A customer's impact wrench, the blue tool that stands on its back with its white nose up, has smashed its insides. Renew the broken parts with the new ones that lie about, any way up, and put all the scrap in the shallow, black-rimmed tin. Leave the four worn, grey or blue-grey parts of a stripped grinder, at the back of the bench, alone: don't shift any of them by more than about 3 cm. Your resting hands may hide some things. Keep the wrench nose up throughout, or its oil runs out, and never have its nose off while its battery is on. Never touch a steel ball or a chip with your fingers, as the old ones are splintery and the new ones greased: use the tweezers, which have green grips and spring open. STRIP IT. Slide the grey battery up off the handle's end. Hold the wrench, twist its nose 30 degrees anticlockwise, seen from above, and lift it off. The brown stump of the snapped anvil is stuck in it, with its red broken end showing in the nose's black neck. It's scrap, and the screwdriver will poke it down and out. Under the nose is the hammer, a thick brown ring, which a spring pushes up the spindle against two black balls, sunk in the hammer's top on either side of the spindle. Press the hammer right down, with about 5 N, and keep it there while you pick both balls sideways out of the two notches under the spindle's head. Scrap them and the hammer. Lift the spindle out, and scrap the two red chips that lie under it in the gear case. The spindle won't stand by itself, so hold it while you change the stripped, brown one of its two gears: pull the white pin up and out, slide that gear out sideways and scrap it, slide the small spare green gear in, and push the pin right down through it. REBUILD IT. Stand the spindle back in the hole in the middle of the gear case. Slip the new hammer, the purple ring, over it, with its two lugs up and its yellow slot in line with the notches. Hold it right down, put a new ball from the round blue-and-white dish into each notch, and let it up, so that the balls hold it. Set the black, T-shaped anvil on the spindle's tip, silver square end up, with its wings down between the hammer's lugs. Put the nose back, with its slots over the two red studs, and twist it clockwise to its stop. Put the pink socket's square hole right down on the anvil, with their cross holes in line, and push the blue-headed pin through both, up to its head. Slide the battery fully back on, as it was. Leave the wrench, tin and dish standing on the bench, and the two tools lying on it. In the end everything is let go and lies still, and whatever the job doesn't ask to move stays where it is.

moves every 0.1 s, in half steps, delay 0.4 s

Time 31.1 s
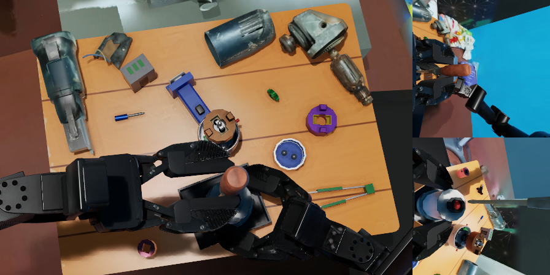C579 R505736270421550535540499592065e610668191 L509676268594533513514500401029e377629221

hold
hold
hold
hold
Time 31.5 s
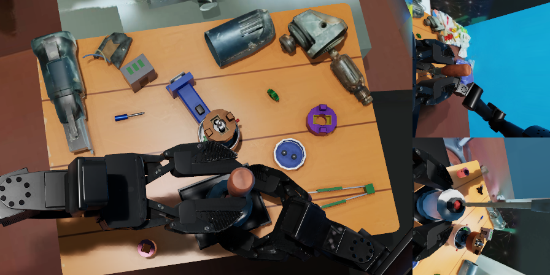C579 R505736270421550535540499592065e610668191 L511675268595529511511500401029e378631222

L500508502502500502490
L498520502502500504490
L498524500
L500522500
L500520500
L500520502
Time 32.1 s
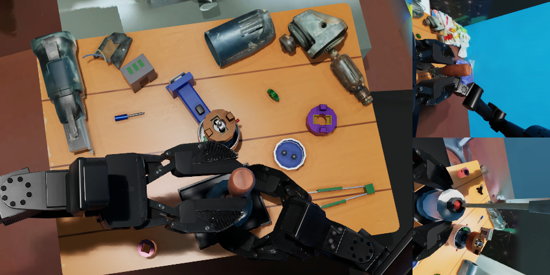C579 R505736270421550535540499592065e610668191 L511676268595529510510501401029e378632222

L500520500
L500520500
R498496500 L498526500
R498498500 L498522500
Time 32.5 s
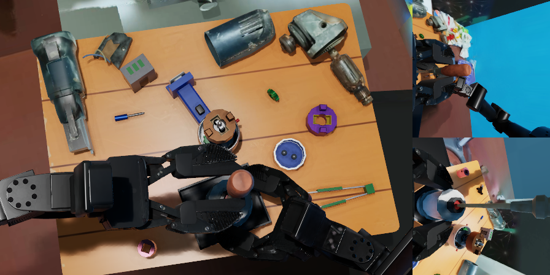C579 R505736270421550535540499592065e610668191 L511680268595529511511502401029e379634222

L500490498
L500460500
L500440502
L500440504
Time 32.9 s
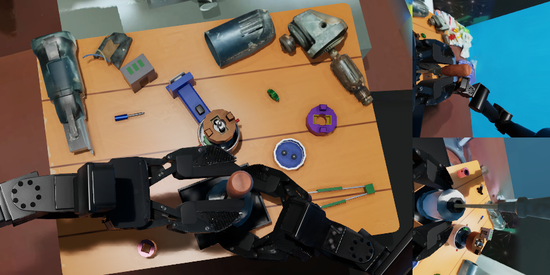C579 R505736270421550535540499592065e610668191 L511684268595530511511502401029e379635222

L500462504
L500484504
L498498504
hold
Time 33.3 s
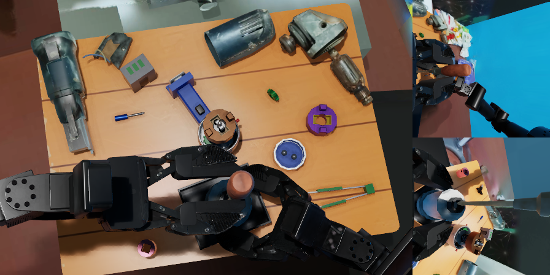C579 R504736270421550535540499592065e610668191 L511679268595530510511500401029e378633222

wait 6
L484518503499492514490
L466534507497484528490
L462544508495480532490
L466548507493480532490
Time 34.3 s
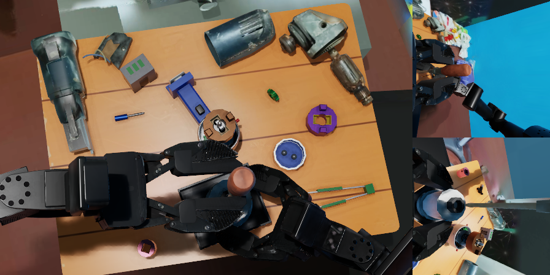C579 R505736270421550535540499592065e610668191 L511674268595530511511501401029e377631222

R500480500 L468554503491482532490
R500462500 L470550505493482530490
R500436504500506500490 L476544503493486524490
R500426504500512500490 L480536503493488520490
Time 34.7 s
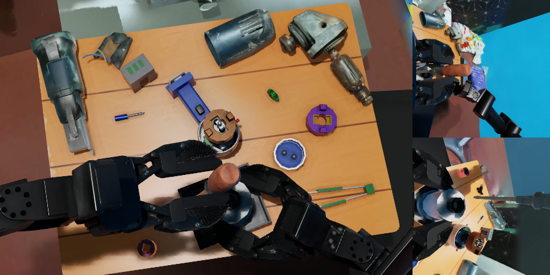C579 R505736270421550535540499592065e611668191 L504682270586548520523501403029e376627221

R498420504502514502490 L482534505493488520490
R502424508500516502490 L482534505493488518490
R509426514500518500490 L482534505491488518490
R511422518502520500490 L480536507491488518490
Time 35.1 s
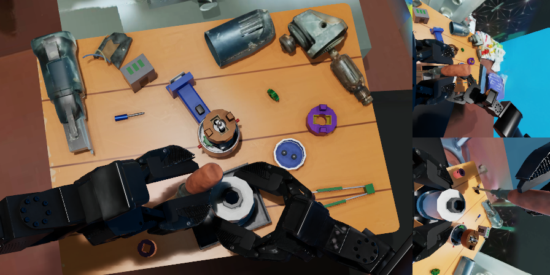C579 R505728271423551537543500590065e613665191 L498693271571565527534501406029e378629224

R506448510502512500490 L492520504494494510490
R513456521500512502490 L490522504495492512490
R526456539500518500490 L484532505491488516490
R530444551502520500490 L484538503489488519490
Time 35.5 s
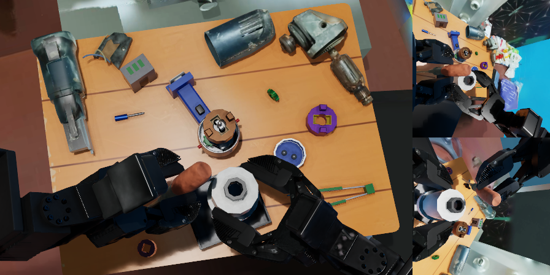C579 R506714273428551547554500584065e615663189 L493701272558577528543501410029e381634230

R517462531502512500490 L490524502492494510490
R524480541502512500490 L492524500492494510490e521526513
R534494553500516500490 L482534503491490516490e529532519
R547494568502522500490 L484540501487488517490
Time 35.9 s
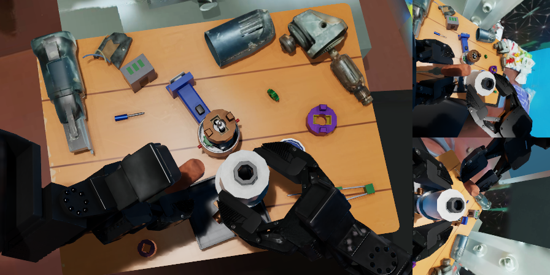C579 R509706277432551553562500579065e615663188 L490705273549583528548501412029e385638234

R530496543502514500490 L490526498490492510490
R528508541500514500490 L490526500490492510490
R534520551500518500490 L484534501489490515490
R543526562500522498490 L482540501487488517490
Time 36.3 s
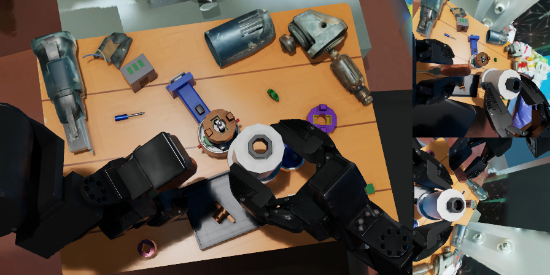C579 R515701287439550561571500571065e612666189 L487712274536590526555502416029e390644239

R530516541500514498490 L490526498490492510490
R528520539500512500490 L488526501490492510490
R534530549500518500490 L482534503489490515490
R541540556500522500490 L480542501485488517490
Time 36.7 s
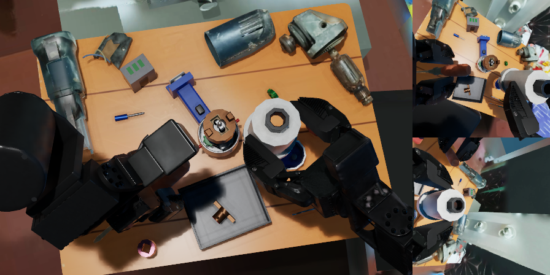C579 R521703297446550568578500562065e609669190 L483718274526594521561501420029e395647243

R524526535500512500490 L490528498490492510490
R523530533498512500490 L490526500490492510490
R528536543500518500490 L486532501487490513490
R534546551500522500490 L482540501485488515490
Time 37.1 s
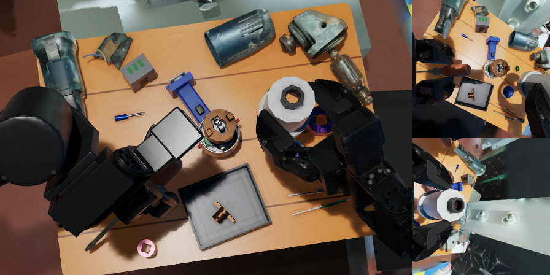C579 R527707305453550573584500554065e606672191 L481723275518597517565501424029e399649246

R521534531498512500490 L488528501490492510490
R521536529498512500490 L488528501488492511490
R526544539500518500490 L484534501485490513490
R530556541500520498490 L480540501483488515490
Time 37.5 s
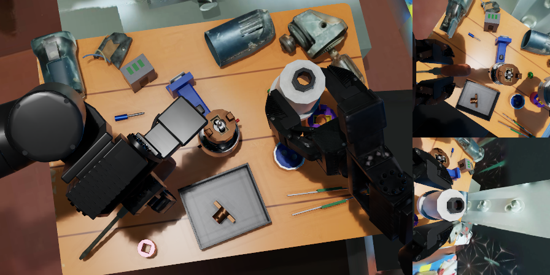C579 R533714315463550578590500543065e600675193 L477730275507599508571501430029e404650249

R519538525500512498490 L488526501490492508490
R515536519500512500490 L488528501488492509490
R515536521500514500490 L488534501486490511490e529494525
R515542517498512500490 L486534499487490513490e531492527
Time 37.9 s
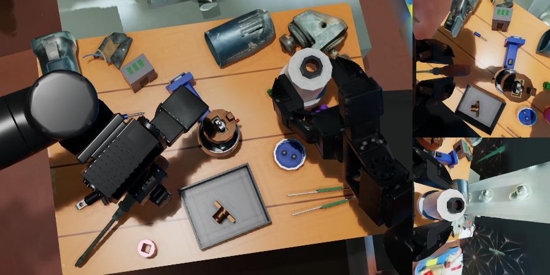C579 R538722322471550582594500533065e595678195 L474736275498600499576500435029e408652253

R515530515500510500490 L488524501490494510490
R510524510500508500490 L492524500492496506490
R506520506 L496522500492496504490
R504518504 L496520498494496504490
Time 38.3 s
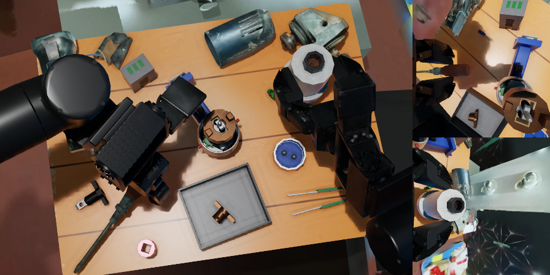C579 R540729326478550584597500526065e590681197 L472742275493599491580500440029e413652256

R504516504500504500490 L498516498496498504490
R504508504 L498512498
R502508502 L498512496
R502510502 L498514498
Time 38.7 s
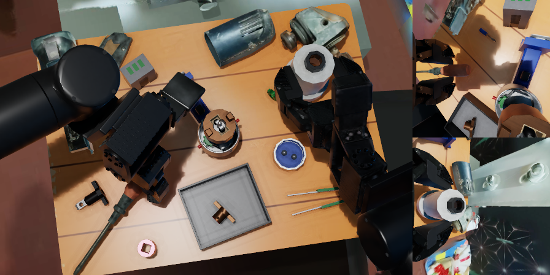C579 R542735328482551584598500521065e586682198 L471747276489598484583500444029e418652258

R502512500 L500516496e506498506
R502510500 L500514496e506496506
R502506500500500498514 L496506498498500502516
R502504500500500498512 L498502500498500500516
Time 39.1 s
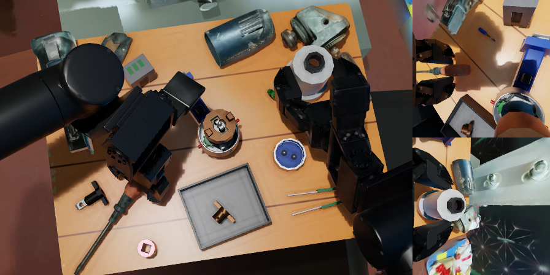C579 R542737328483550585598500519065e585682198 L470749276487598483583501444029e420652259

R502504500500500500511 L500502498500500500513
R502504498500500500505 L498502500500500500506
L498502498
hold
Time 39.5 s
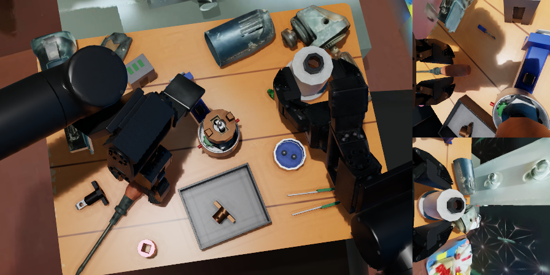C579 R542738328483550585598500519065e585682198 L470751276487598482583500444030e420652260

hold
hold
hold
hold
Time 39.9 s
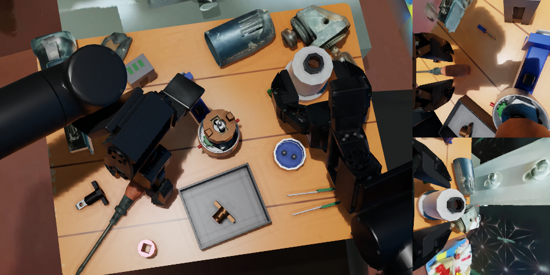C579 R542738329483550585598500519077e585682198 L470751276488598482583500444043e420652260

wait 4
R503482486 L502480502
R507466470 L504458506
R508454460496504504500 L509448512510508496500
R508450454492508506500 L509450516518514489500
R508462460485514513500 L515456515521520483500
R511478468477520517500 L519462521523522481500
R513486471475524519500 L521466517523522479500
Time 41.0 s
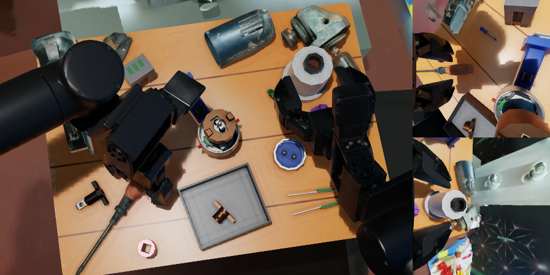C579 R543735324484551584598500519077e587682195 L471746276488598482583500444043e418651260

R513488473477524519500 L521468517521522479500
R515494471475524517500 L523470519521522479505
R517496471475524517500e472508511 L525470519521522477505
R517494473475524519500e483506515 L523470519521522477509
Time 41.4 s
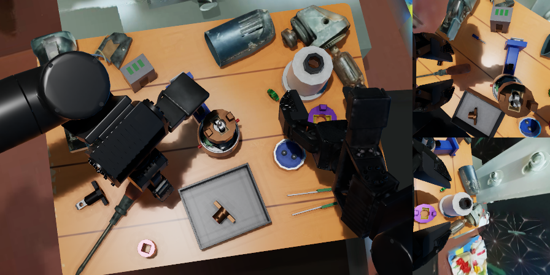C579 R545731315488561578599511507077e585682190 L474738279498600498574500433043e410648257

R519498475475524517500 L523472519519522477507
R517502473475524517491 L525472519517522475509
R515502471475524519491e477504515 L525472521517522475507
R517504471475524519487e493502516 L523474521517522473509
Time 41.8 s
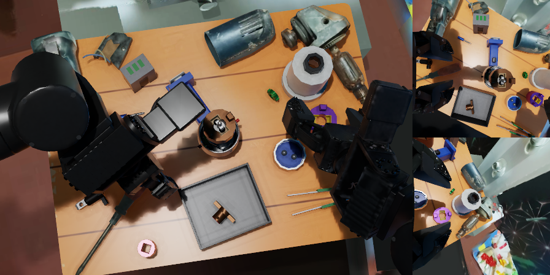C579 R546731309491573568597522489077e577684190 L478733282513599510564500423046e404647253

R521506473473524517490 L525476517515522473507
R515506473473524517489 L523480515513522475507
R513506473475524517492e506500510 L525480515513522473505
R511508472475524519490e524498503 L525484515511522473500
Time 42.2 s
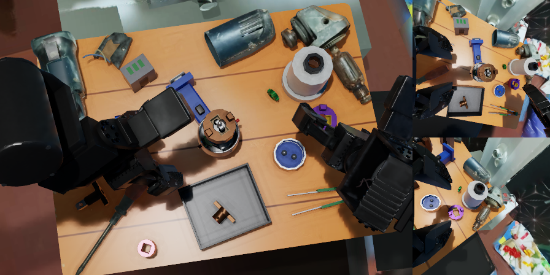C579 R549731301491584553589531466070e570686193 L484726287536591520549500413056e395643246

R513510467473524517492 L523488515509520474500
R509510468473524517492 L527490517507520472500
R511508472473524519495e602480494 L527492517507522472500
R512514465473522517494e616470495 L529500517505522472500
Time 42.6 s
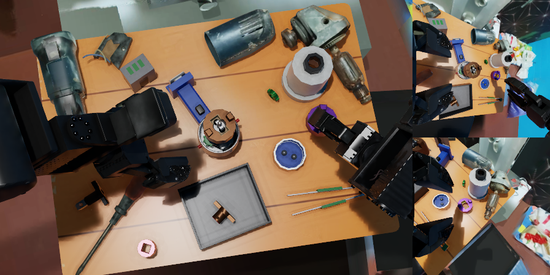C579 R552732295487592537577533446058e569686195 L491721291556580521534500406063e389640240

R508516464473520515495 L531508513505520472500
R502514464473522517500 L518512507501510484500
R507512466471522517500e558474503 L504510500
R508514466471522517500e554474504
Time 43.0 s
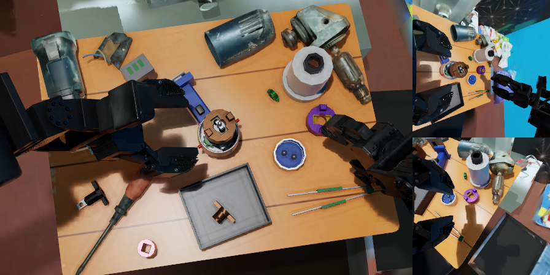C579 R554734289479595522562530427050e581684195 L497718295575565514518500402064e388640238

R509516470473522515500
R503510484484514509500
R503510486486512509500
R499508482485514513500e532482501
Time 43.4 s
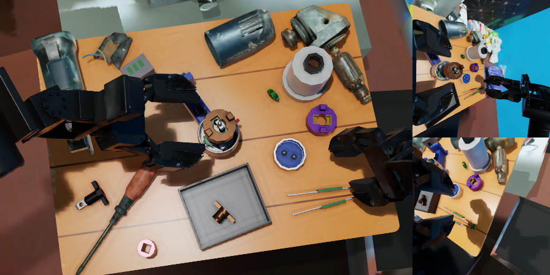C579 R555736281469595506546521414046e594679194 L500719296581557510512500401064e390644238

R505512480484514511500e536478502
R505508488490508504500
R498508492492508504500
R496508494490508506500e522484509
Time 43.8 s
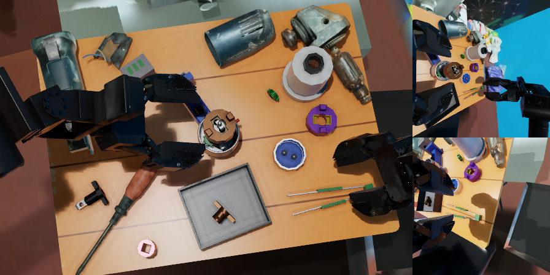C579 R556738278462593499536514408046e597677195 L500719296581557510512500401064e390644238

R496510492488510509500e531478513
R502510494490508506500
R496510492490508506500
R498506498492506504500e521484511
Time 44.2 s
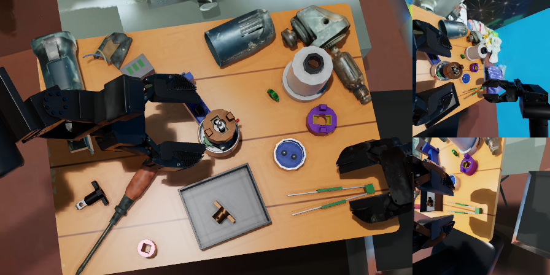C579 R556740274456590494527507404046e602674195 L500719296581557510512500401064e390644238

Re523482511
R504500504
hold
hold
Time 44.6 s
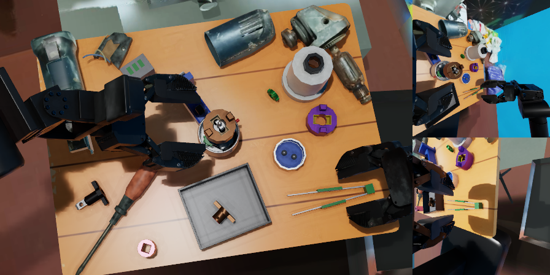C579 R556742273453587490522501402046e605672196 L500719296581557509512500401064e390644238

hold
hold
R492514498 L512514501
R484528495 L522524503
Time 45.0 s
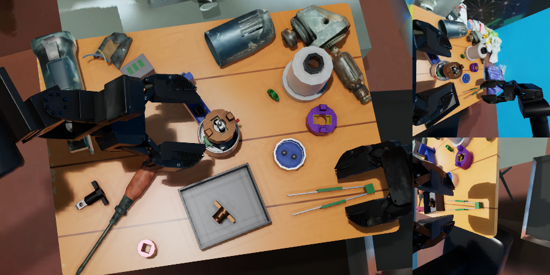C579 R555742273451587489521500402046e608670198 L500719296581557509512500401064e390644238

R484526493e510492508 L520524499
R488520495e517486511 L514522499
R494518496 L512520501
R488518495 L512516499
R490516498 L510514500
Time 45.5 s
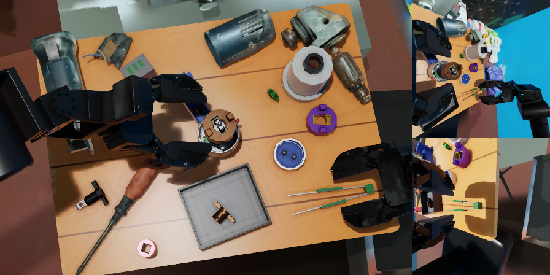C579 R554745273451587490521500402046e607671198 L502721297582557509512500401064e392646240

R492510498 L508512500
R494510498e510492508 L506512500
R492510498e510490508 L506512500
R496512496 L508512500
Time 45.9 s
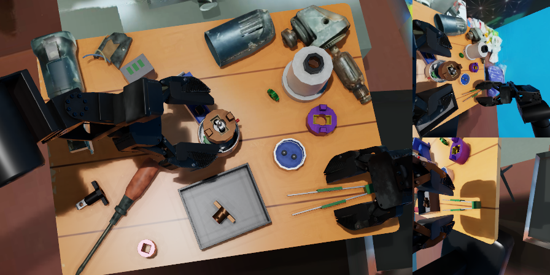C579 R552749272451587489521500402046e608669200 L505724297582557509512500401064e395648241

R494510496 L508510500
R496506500500502500462 L504506500500500502472
R498502500502500500462 L500504498500500502472
R498500500500500500470 L498502498500500500477
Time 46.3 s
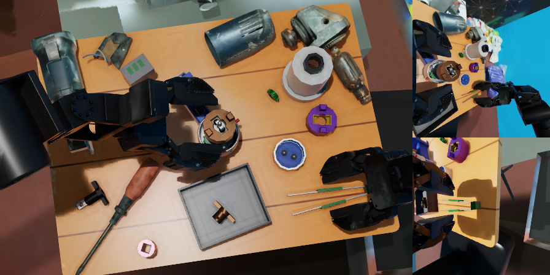C579 R551750272451587490521500402046e609669201 L506726297582557509512500401064e396649242

R500500498500500500487 L498500500502500500487
R500502498500500500493 L500500500502500500487
R500502498500500500493 L500500500500500500487
R500500498500500500493
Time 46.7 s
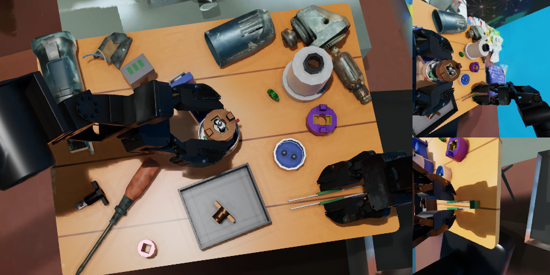C579 R550752272451587490520500402021e609669201 L507727297581558509512500401050e397650242

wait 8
R500482500 L498510500
R500462500 L498518498
R492448508510492498490 L494526496
R488448511520482493490 L492532494498500504490
R480454511526476491490 L492526494
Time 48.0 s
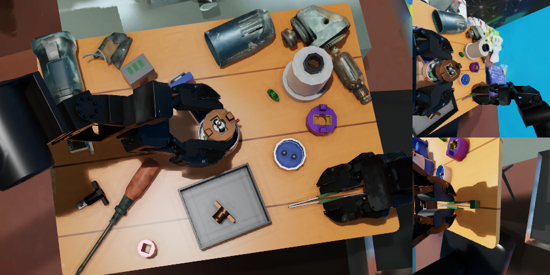C579 R550751271451587490520500402015e609669200 L507727297581557509511500401050e397650242

R474460511528474491490 L494516494
R470462509528472493490e522476509 L494512494
R470464511530472493490e523476513 L494512494
R473464515530472491490 L494512496
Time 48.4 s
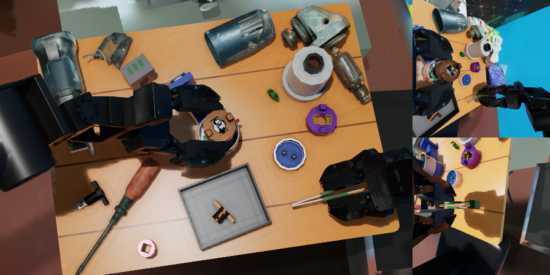C579 R550743272456590494528507404015e612666200 L507730297582557509511500401050e398651242

R466464511528474491490 L494512496
R469464515528474491490 L494510496
R467464513528472493490 L494510496
R469464515530472491490 L496508496
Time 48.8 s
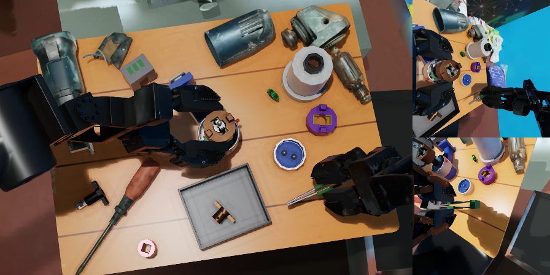C579 R547737275462592503543521412015e616663200 L507730297582557509511500401050e398652242

R469466513530474491490 L496508496
R466466511528474491490 L496508496
R468466511528472491490 L496508496
R469466513528472491490 L496508496
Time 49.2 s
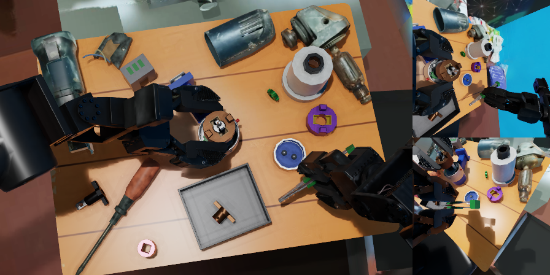C579 R541730278468593517562534429015e617661202 L507731297581557509511500401050e398652242

R469466515528474491490 L496506496
R467466513528474491490 L496506496
R467468513528472491490 L496508496
R467468513528472491490 L496506496
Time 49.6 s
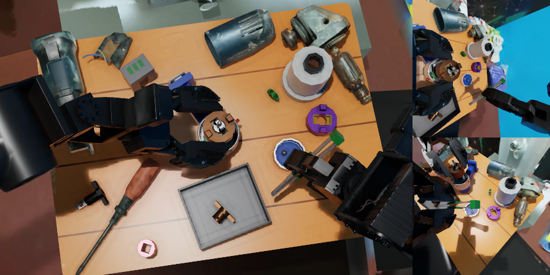C579 R535724281471591530576541450015e617661203 L507731297581557509511500401050e398652242

R469468513528474491490 L496506496
R467468513528474491490 L496506496
R467468513528472491490 L496506496
R467468513528472491490 L496506496
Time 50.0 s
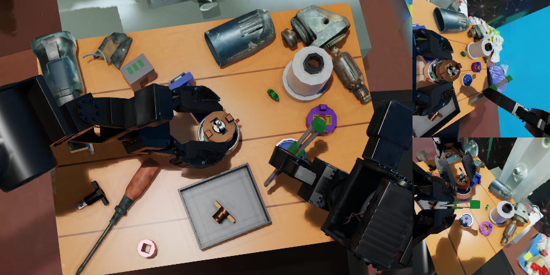C579 R530718284471586542587542473015e617660206 L507731297581557509511500401050e398652242

R469468513528474491490 L496506496
R469470513528474491490 L496506496
R467470513528474491490 L496506496
R466470511528474489490 L496506496
